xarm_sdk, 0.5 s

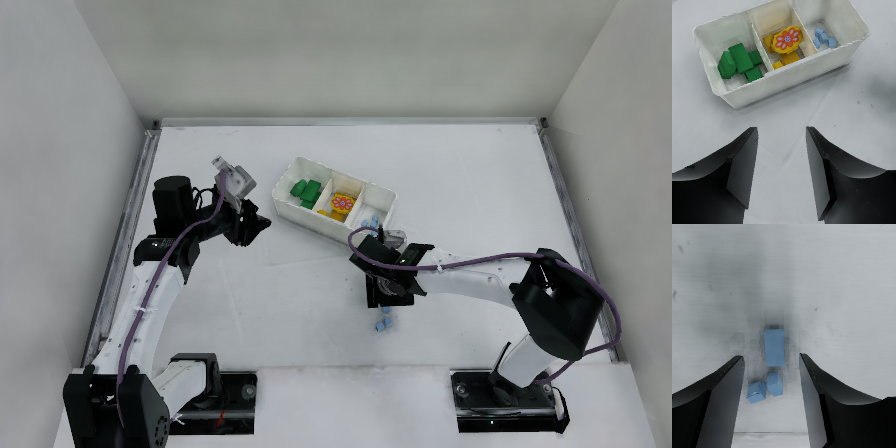R 192 -74 34, 35 3 -94, 5 -100 -2, 44. L 305 192 218, 61 -71 -36, -75 -66 2, 41. Camera -173 42 969, 52 -1 -86, -1 -100 0
right.set_servo_cartesian([191.7, -73.6, 33.8, -178.9, -20.7, 2.7])
right.set_gripper_position(398)
left.set_servo_cartesian([304.9, 192.4, 217.6, 177.4, -69.0, -46.3])
left.set_gripper_position(365)

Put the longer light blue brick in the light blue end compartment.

right.set_servo_cartesian([192.6, -76.0, 17.5, -180.9, -21.2, 2.8])
right.set_gripper_position(394)
left.set_servo_cartesian([304.9, 192.5, 217.4, 177.1, -69.0, -46.0])
left.set_gripper_position(360)
